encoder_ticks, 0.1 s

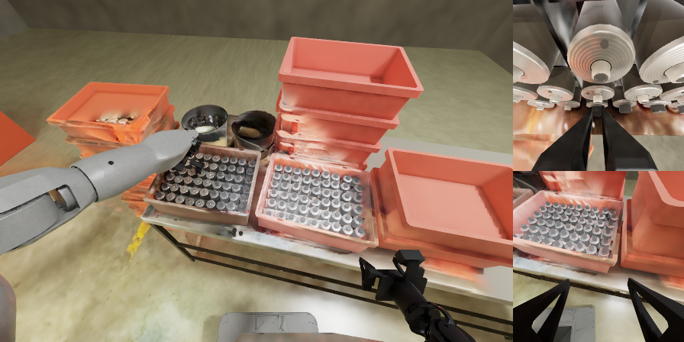R joints 57 -29 -5 146 -34 -29 -26, 282 -276 166, 80 -3 -60, -3 -100 1, 89. L joints 67 46 -91 -73 -41 28 82, 671 409 96, 10 57 -82, -99 17 0, 14. Torso joints -275. Base. Camera 159 60 743, 60 0 -80, 0 -100 0
2702,1721,1992,3704,1663,1713,1755,89,2808,2569,1009,1218,1582,2369,2981,14,-275,0,0,2048

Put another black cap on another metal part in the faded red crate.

2702,1721,1992,3704,1663,1713,1755,89,2808,2569,1009,1218,1584,2369,2980,9,-275,0,0,2048
